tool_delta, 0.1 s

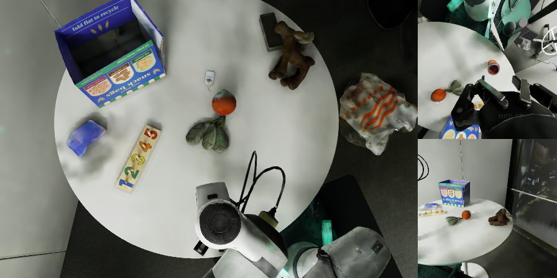R 14 996 12, -1 100 -1, -58 -1 -81, 79. Camera 1188, 0 97 23, 100 0 0

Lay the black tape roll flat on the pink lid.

R502497499501501500501
